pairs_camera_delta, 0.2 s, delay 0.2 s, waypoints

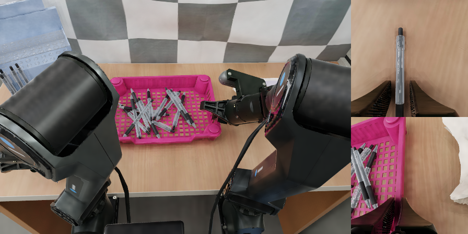R 111 -4 693, -37 11 92, 92 20 34, 7. L -298 100 638, -17 27 95, 92 -31 25, 22. Camera 581, 2 -62 -78

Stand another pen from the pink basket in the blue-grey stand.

R: position x=+0 y=+4 z=-1 rotation rx=-1.0 ry=-0.3 rz=-0.1 grip=-6 | L: position x=-5 y=-4 z=+1 rotation rx=-9.7 ry=+2.8 rz=-2.2 grip=+1
